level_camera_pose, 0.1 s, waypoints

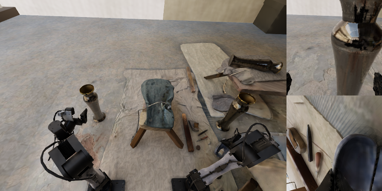R 516 822 352, -45 70 55, 41 71 -57, 5. L -407 652 485, 12 2 99, 99 -2 -12, 93. Camera 870, 0 73 68, 100 0 0
R629705338455570555541571443005 L398663371512502599599498488093

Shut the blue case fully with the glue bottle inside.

R630702337457571556543571444018 L398663371513502599599498487094
